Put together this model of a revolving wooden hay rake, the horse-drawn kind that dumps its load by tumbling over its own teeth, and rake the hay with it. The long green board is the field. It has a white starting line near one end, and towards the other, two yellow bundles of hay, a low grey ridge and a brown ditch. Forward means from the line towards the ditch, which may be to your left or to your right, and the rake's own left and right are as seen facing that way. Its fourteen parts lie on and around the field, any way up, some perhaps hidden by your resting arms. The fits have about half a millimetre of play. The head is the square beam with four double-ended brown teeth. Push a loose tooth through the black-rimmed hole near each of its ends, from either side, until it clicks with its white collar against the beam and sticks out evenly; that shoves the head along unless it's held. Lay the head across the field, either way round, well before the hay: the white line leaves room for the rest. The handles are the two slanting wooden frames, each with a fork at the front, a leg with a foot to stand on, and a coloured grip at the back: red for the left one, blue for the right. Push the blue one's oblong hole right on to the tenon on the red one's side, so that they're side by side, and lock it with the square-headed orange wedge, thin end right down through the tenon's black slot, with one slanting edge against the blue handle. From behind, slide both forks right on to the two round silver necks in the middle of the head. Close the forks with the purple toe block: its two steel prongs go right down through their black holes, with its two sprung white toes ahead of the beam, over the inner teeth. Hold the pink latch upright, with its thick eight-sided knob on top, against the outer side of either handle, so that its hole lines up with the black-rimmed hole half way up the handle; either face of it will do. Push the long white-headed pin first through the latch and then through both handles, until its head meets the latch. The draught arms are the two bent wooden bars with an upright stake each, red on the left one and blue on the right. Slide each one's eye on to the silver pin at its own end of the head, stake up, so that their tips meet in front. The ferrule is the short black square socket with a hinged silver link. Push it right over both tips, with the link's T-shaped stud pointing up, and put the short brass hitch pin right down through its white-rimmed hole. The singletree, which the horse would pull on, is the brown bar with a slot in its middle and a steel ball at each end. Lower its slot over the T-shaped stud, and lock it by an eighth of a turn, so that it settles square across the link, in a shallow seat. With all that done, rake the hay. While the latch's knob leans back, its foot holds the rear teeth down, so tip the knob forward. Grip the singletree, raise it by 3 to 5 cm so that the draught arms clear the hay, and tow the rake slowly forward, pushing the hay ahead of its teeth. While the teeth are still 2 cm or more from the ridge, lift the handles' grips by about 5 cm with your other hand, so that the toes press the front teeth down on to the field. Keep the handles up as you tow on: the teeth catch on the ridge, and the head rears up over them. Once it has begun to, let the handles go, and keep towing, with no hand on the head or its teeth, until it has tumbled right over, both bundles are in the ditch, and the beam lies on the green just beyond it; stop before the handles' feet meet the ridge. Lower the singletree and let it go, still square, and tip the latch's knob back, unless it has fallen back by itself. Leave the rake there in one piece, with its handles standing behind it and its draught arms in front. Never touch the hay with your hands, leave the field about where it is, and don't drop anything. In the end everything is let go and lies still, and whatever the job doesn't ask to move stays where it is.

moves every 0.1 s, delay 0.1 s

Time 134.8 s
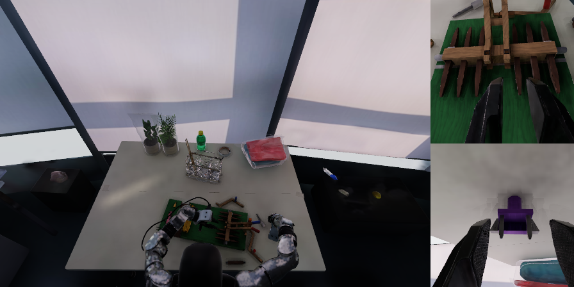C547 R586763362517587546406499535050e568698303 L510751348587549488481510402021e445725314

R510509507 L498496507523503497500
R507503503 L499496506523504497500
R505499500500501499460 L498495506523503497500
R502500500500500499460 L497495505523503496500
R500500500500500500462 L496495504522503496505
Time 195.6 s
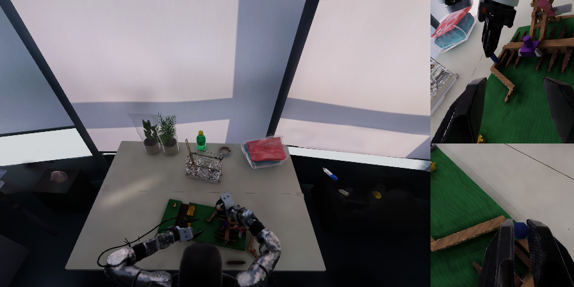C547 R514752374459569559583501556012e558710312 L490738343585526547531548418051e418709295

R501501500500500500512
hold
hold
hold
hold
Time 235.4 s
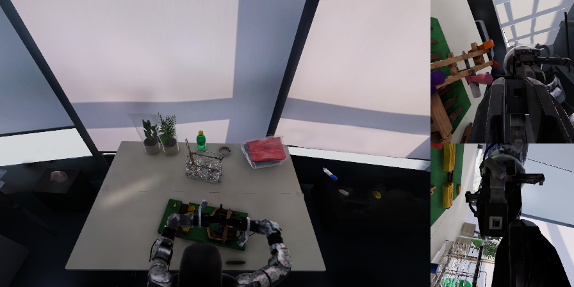C547 R514728345401494513502404472000e566714300 L516732349600501509503404473018e450731310

R499513497497499496500 L502498497
R499513497497499495500 L502498498
R499512497497499495500 L502497498
R499512497497500495500 L501498498
R499512498497500495536 L501498498
R499512498497500496536 L501497498
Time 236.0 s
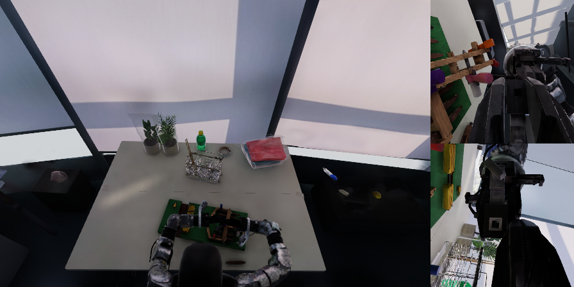C547 R513728345401494512502404472004e566715300 L516733349600501509504404473018e451732310

R499513498497500496527 L502496497
R500517499497500494509 L503492496501503497490
R500517499497500493500 L503490495501503496490
R500518499497501493500 L503490495501503496490
R500518499497501493500 L504490495501503496490
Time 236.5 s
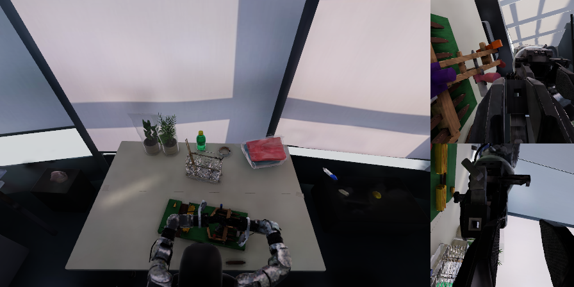C547 R513726344401491511506404472033e567714300 L516735350599504511507404474018e450732310

R508505497497501494500 L503490495501503496490
R516493495497502495500 L504490495501503496490
R515494495497502496500 L503490495501503496490
R508500497497501498500 L501495499
R502507497496500498500 L499500502
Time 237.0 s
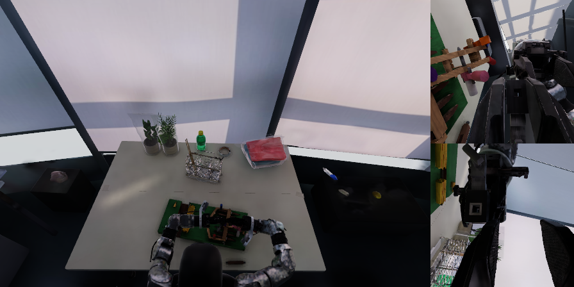C547 R517723344401493513503404471035e569711298 L517732347600500506502404474018e451732310

R502511497496500496500 L498500506
R502511497496500496500 L498500505
R502512497496500496500 L498500504
R502511497496500496500 L498501503
R502509498497500497500 L499500502
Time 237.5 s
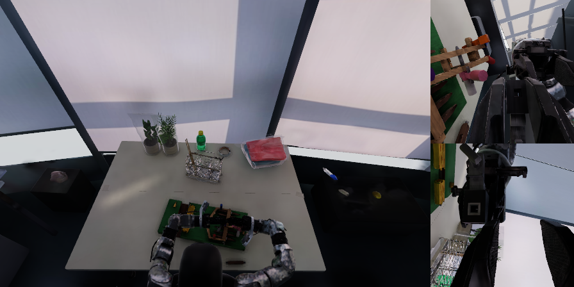C547 R517723344401493513503404472035e569711298 L517732347600500506502404473018e451732310

R501506499
R501503500
R500502500
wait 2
R507495497499502501500
R514489493498504502500 L500500500
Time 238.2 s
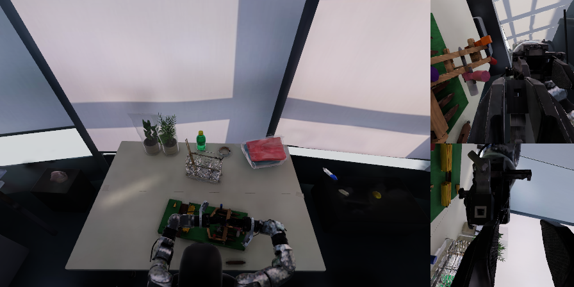C547 R518725343401496514500403474035e569711298 L517732348600501507503404473018e451732310

R511488494499503503500
R503486498501500505500
R498490500502499504500 L500493500
R499493501502500503500 L500485500
R499494501 L500478499
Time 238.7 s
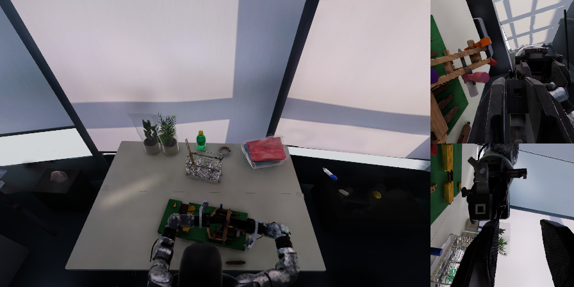C547 R521724341402496517500403477035e571710295 L517731348600501507503404473018e451732310

R499494500 L501484498
R499495501 L501487498e508501501
R500497501 L501488498e509502501
L500488499
L498490499
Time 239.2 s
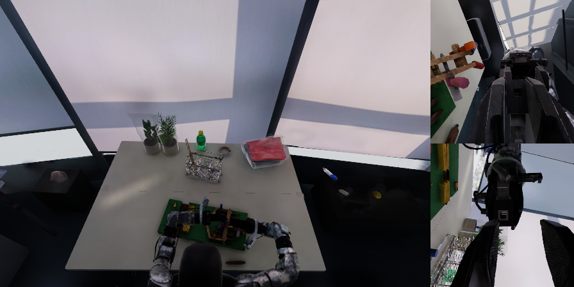C547 R521722341402494517502403476035e571710295 L518724348600500507502404473018e453731311

L500490498
L501490498
L501490498
L501493498
L501496498
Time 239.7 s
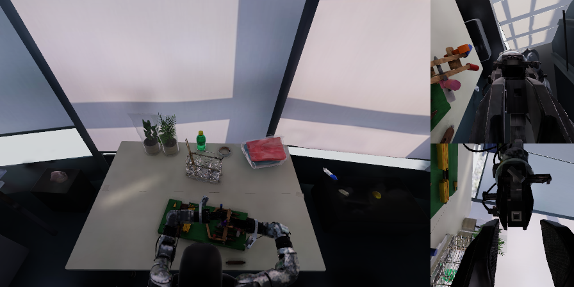C547 R521722342402494517502403475035e571710295 L517721348600501507503404473018e454731312

L501498499e506501500
Le506501500
hold
L499503500
L500502499
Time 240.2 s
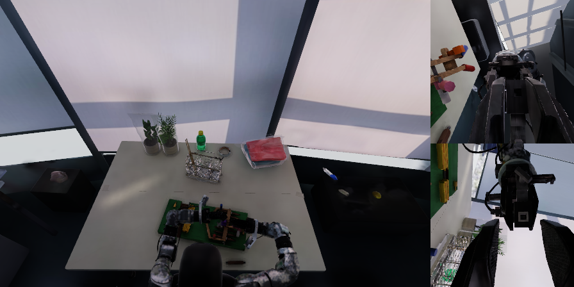C547 R521722342402494517502403475035e571710295 L517719348600499507501404473018e455731312

L501502499
hold
hold
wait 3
R493499501500499499495
R488498502500499499495
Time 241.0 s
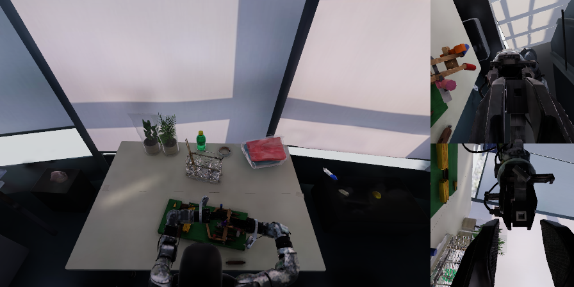C547 R521722342402494517502403475034e571710295 L517720348600500507502404473018e455731312

R485497501
R487498500
R490498501
R491498501
R491499501
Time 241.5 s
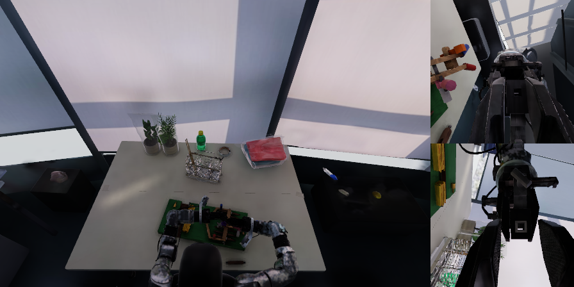C547 R516721343401495516501403475031e570711296 L517720348600500507502404473018e455731312

R490499500
R490499500
R493500500
R496500499
R498500499
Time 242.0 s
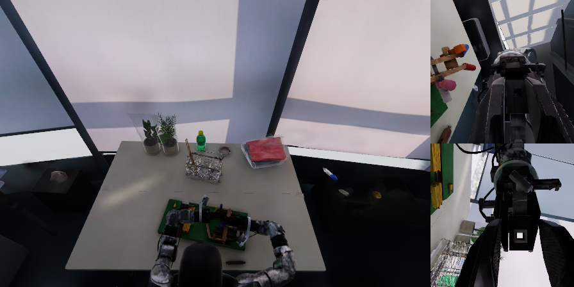C547 R513721343402495516501403475031e570712296 L517720348600500507502404473018e455731312

R498500499500500500469
R499501499500500500469
R499501499500499500482
R499501499500499500483
R500501499500499499483
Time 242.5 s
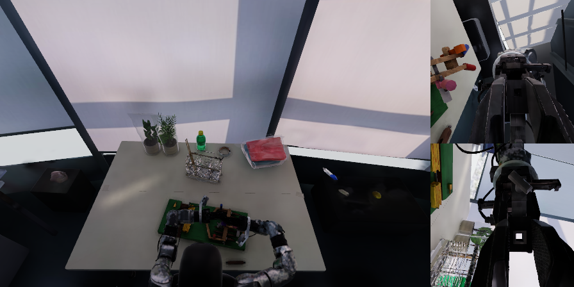C547 R513721343402494516501403475018e570712296 L517720348600500507502404473018e455731312

hold
hold
hold
hold
L500500500499500501514
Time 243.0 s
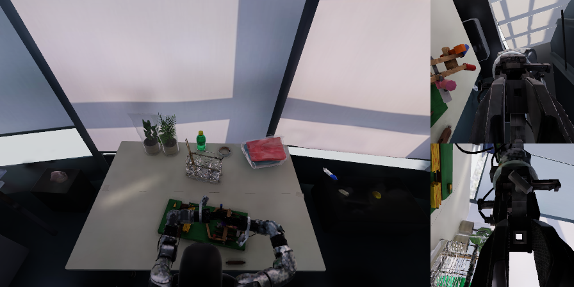C547 R513721343401494516501403474018e569712297 L517720348600500507502404473018e455731312

L500500500500500501514
L500500500500500500512
hold
hold
hold
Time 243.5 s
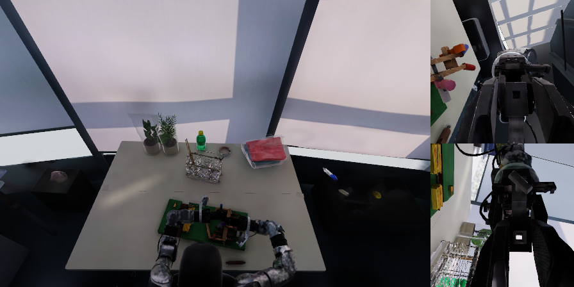C547 R512721343401495515501403475018e569711297 L517720348600500507502404473030e455731312

hold
L494498505
L489497509
L480494516500500500506
L475494520500500499506
R493499505494504500490 L467496512504500504500
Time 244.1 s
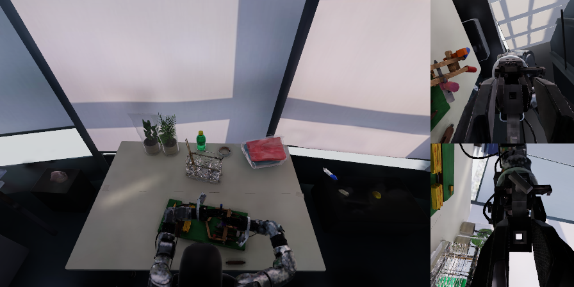C547 R512721343401495515501403475018e569711297 L513718351600500507502404472034e453727314

R485499509488508499490 L462499500508501509500
R485496508487507500490 L469498494508502508500
R484499508485507500490 L469495492510502509500
R483503510483508499490 L466495491511502510500
R485501509486507500490 L469495493510502509500e470482493
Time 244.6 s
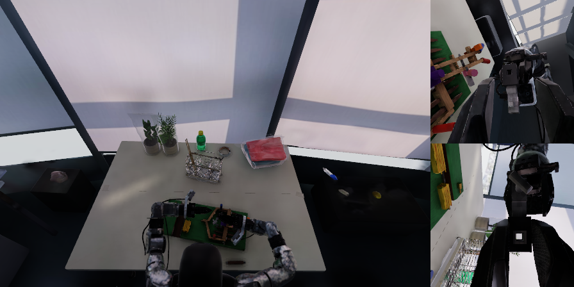C547 R508722347403502525495401490018e569712297 L499717352599510506512408462036e443721315

R485503509485507500490 L470497492510503510500
R484506510484507500490 L469498491510503510500
R485505508486506500490 L471499494509501509500
R487508508485506500490 L470498493510502510500
R487510508483506499490 L466497493511502510500e473472481
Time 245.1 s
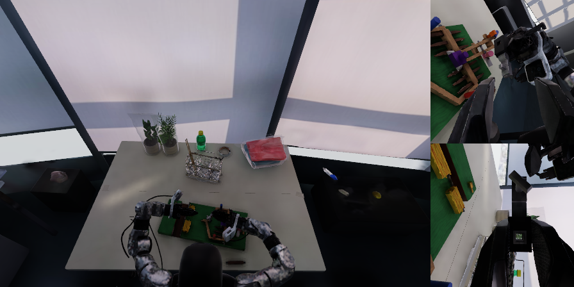C547 R502724351407511535493401512018e568712298 L485716348597523504522417449036e431712311

R488508507485505500490 L468498495510501510500e476473481
R488509506485505499490 L469499494509501509500
R488512507484506499490 L468499492510503509500
R489510506486505499490 L467498496510500509500
R490511506485505499490 L467498495511501510500
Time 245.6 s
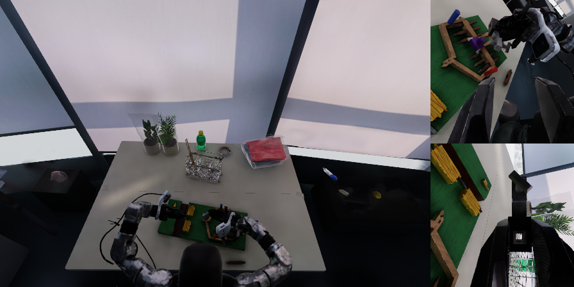C547 R498729355411521540493406534018e567713300 L471715345593536506532429437036e422703304

R489512506483506498490 L464496494512501510500
R490510504485505499490 L466497496510500510500
R490512505484506498490 L481499498506500506500
R489514506482506498490 L492501501502500502500
R486516506479507497490 L494499502
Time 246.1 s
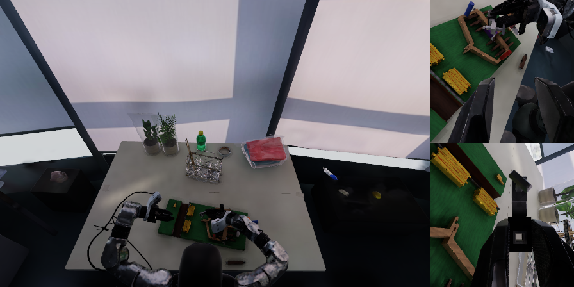C547 R494734357415534542494417555018e564715303 L461714343589545508536441428036e419698298

R487517506477508497490 L494499502e499493496
R489518506477508496490 L495498503e499492496
R488517505477508496490 L496498502
R490517505478509496490 L498500502
R490517504478509496490 L498499501
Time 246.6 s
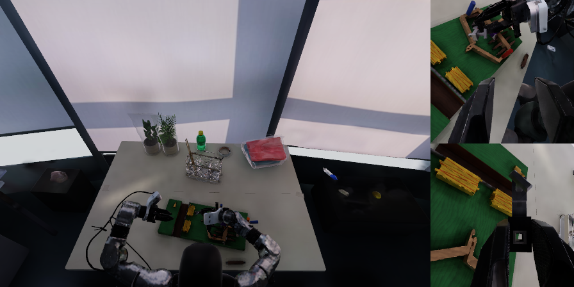C547 R489741360422550537499439579018e557715310 L460714343589546508537441428036e418696298

R491516502478509496490 L498498501
R490515502478509495490 L499498501
R491515500478509495490
R491515500478509495490
R493514498478509495490
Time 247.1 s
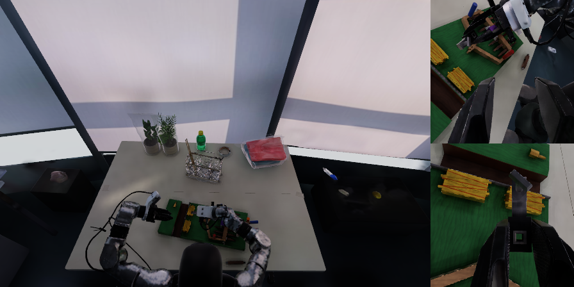C547 R485747361430566528508468594018e549714316 L459714343589546509537442428036e418696297

R493513498478510495490
R494515497479510495490
R494516497480510495490
R497511498487507496490 Le499494497
R499509499494503498490 Le499494497
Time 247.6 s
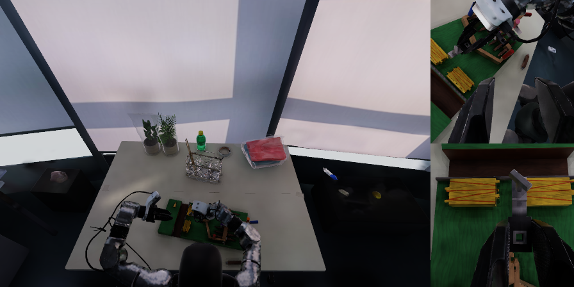C547 R482753359438577516521497598018e540713320 L459714343589546509537442428036e418695297

R499508500
R496509499 L501503499
R496510499
R497509499
R497508500501499499490
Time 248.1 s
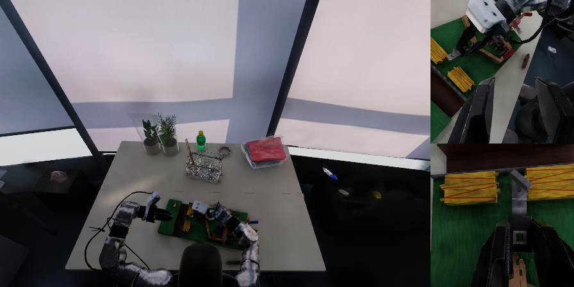C547 R482757359439578513524502597018e538714320 L459714343589546509538442428036e418694297

R497509500
R497506500
R498503500
R498501500
R498501500
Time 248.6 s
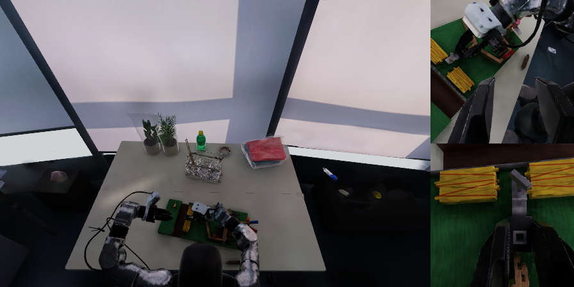C547 R482759359439578513524502597018e537715319 L459714343589545509538442428036e418694297

R498501500
R498501500
R498501500
hold
hold
hold
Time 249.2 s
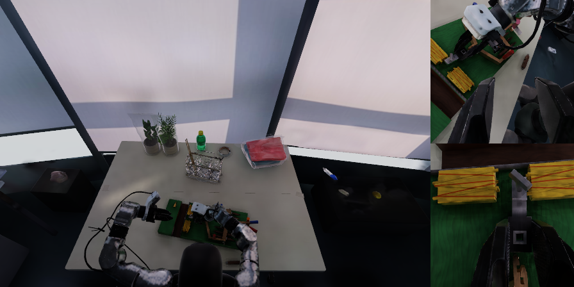C547 R482760359439578514523501597018e537715319 L459714343589545509537442428036e418694297

hold
R501501499500500502490
R503503500501501504490
R504502500501501504490
R505500500
R507500500
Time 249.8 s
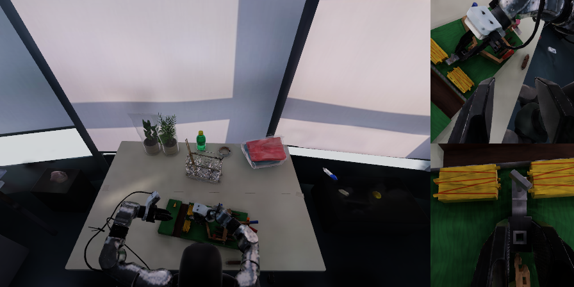C547 R482760359436576514522501597018e538716319 L459714343589545509537442428036e418694297

R508501500
R506501500
R503501500
R503501500
R502501500
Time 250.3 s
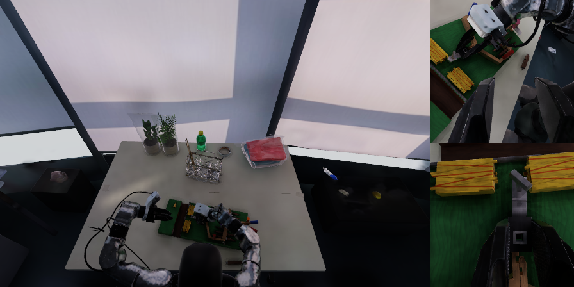C547 R484760359436576515523500597018e540716318 L459714343589545509537442428036e418694297

R502501500
R502501500
R502501500
R502501500
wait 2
R504501500
R507501500500500501490
R507501500
R506501499
R507501499500500501490
R507501499
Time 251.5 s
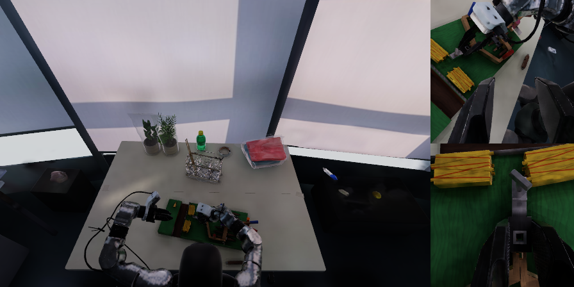C547 R486760359435575515523500597018e542717317 L459714343589545509537442428036e418694297

R507502500
R508502500500500501490
R508502500
R505502500
R503502499
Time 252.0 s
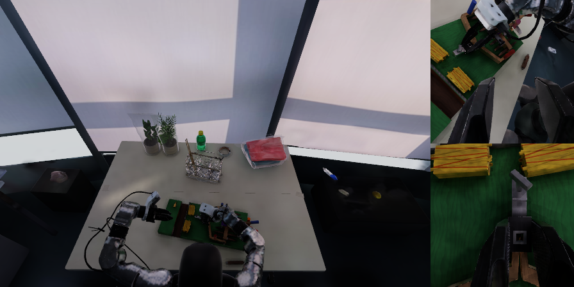C547 R489760359434573516523500597018e544717316 L459714343589545509537442428036e418694297

R502502499
R502502499
R502502499
R502502499
R501502500
R501502500
hold
R499500500
R498499500
R497498500
R495498500
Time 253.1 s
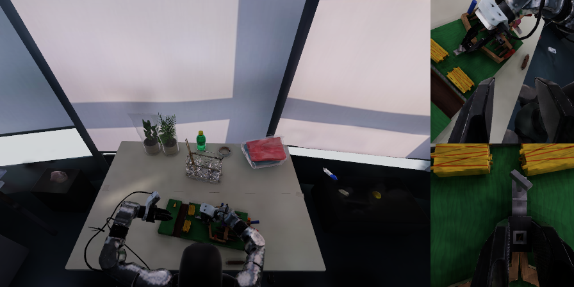C547 R489760359434573516523500597018e545717316 L459714343589545509537442428036e418694297

R496499501
R496499501
R496498501
R496498500
R496498500
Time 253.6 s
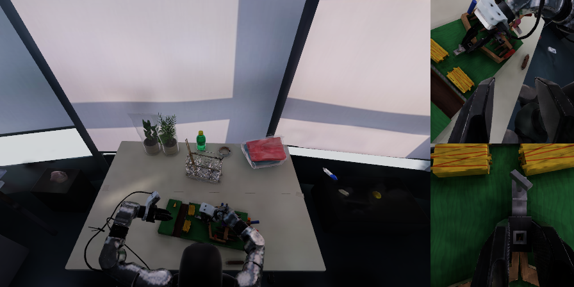C547 R489760359434574515523501597018e544717316 L459714343589545509537442428036e418694297

R496498501
R496499501
R496499501
R497499499
R497500498
R498501497
R499502496
R499501497
R499501497
R502502497
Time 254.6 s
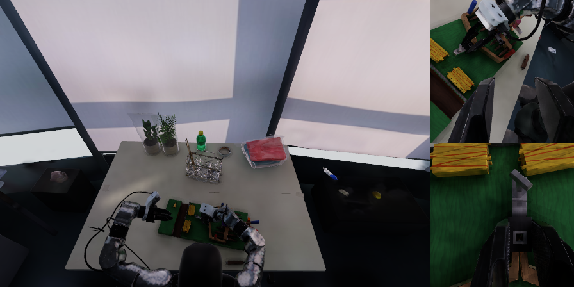C547 R489760359434573517524499597018e545717316 L459714343589545509537442428036e418694297

R505502497
R500500500500500500490
R500500500
hold
hold
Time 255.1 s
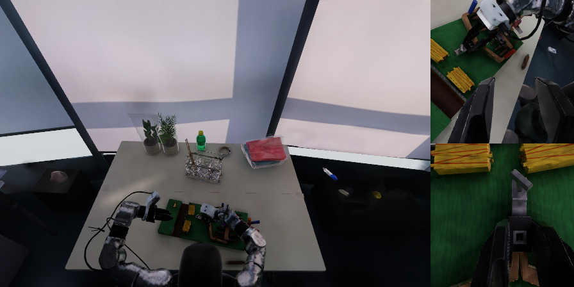C547 R490760359434573517523499597018e546717316 L459714343589545509537442428036e418694297

hold
R498499500
R496497500
R494497500
R492497501
R493497501
R494497500
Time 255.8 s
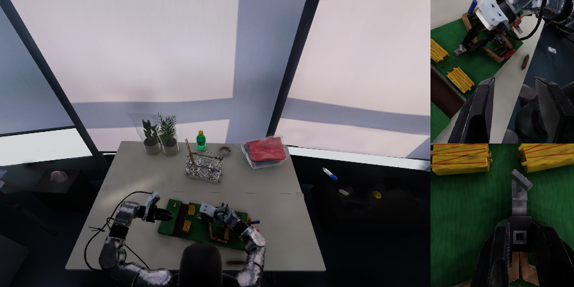C547 R490760359435574517524500597018e545717316 L459714343589545509537442428036e418694297

R494497500
R494497500
R494497500
R495497500
R495497499
R495497500
R496499499501497501490
R499500498500495501490
R499500498500496501490
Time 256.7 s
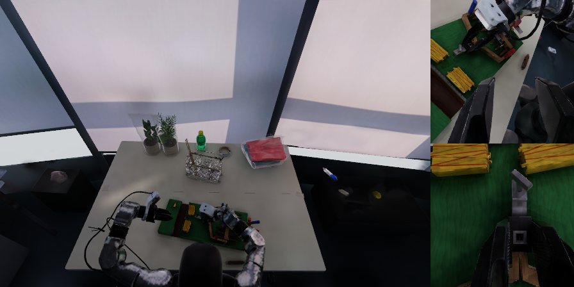C547 R489760359435574516524500597018e545717316 L459714343589545509537442428036e418694297

R499500499
R501500498
R504500498
R506500497
R508500497
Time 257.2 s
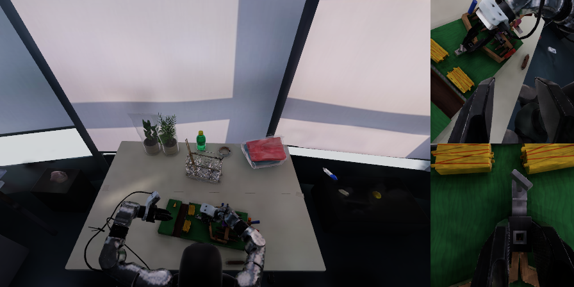C547 R490760359434573515522500598018e545717316 L459714343589545509537442428036e418694297

R506500498
R504499499
hold
hold
hold
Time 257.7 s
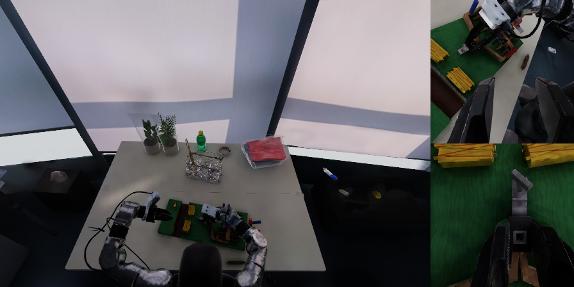C547 R491760358434573514521500598018e547717316 L459714343589545509537442428036e418694297

hold
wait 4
R498498500
R496497500
R493497501
R491497501
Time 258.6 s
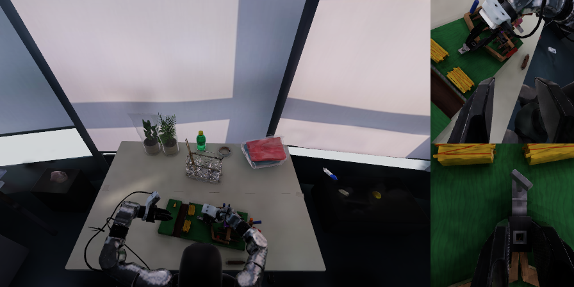C547 R492760358434574514522500598018e547717316 L459714343589545509537442428036e418694297

R492498501
R493497500
R494497500
R494497500
R494497500
R494497500
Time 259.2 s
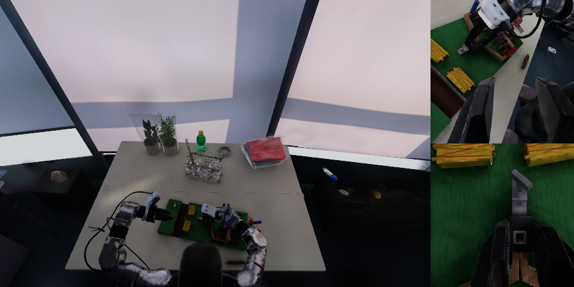C547 R491760358435574514522501597018e546717316 L459714343589545509537442428036e418694297

R495498500
R497498501
R498498501
R499498501
R499498501
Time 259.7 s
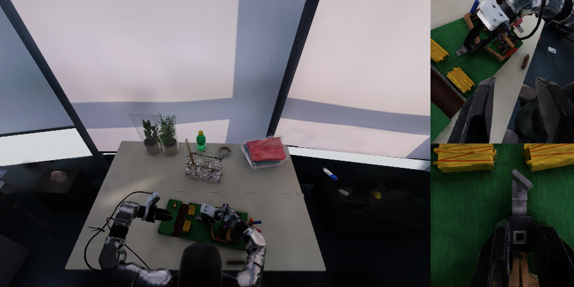C547 R490760358434574514522501598018e545717316 L459714343589545509537442428036e418694297

R499498501
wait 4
R500501499500499501490
R500502499
R500502499
R501504499
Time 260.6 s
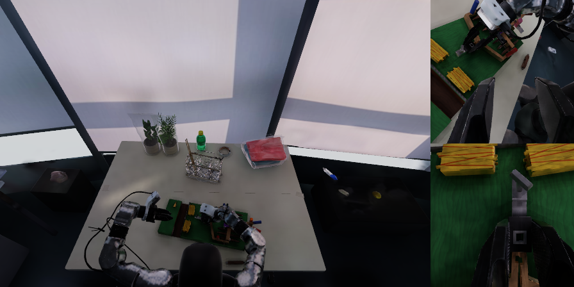C547 R489759358433573514520500598018e545717316 L459714343589545509537442428036e418694297

R504504498
R507504497
R507503497
R508502497
R508502497
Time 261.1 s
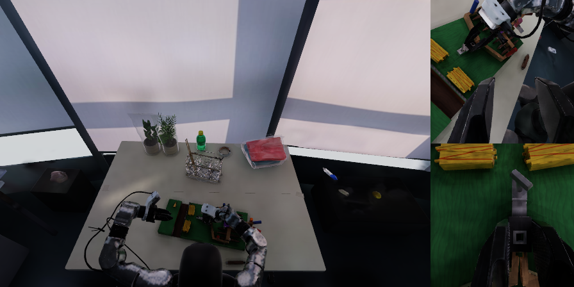C547 R491760358433573514520500598018e547717316 L459714343589545509537442428036e418694297

R507503497
R507502498
R507502498
R507502498
R504502498
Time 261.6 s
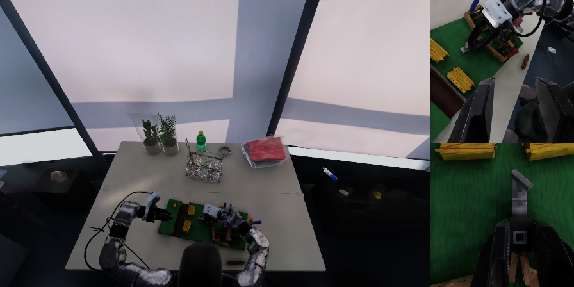C547 R494760358434573514520500598018e548717315 L459714343589545509537442428036e418694297

R502502498
R502502499
R502502499
R502501499
hold
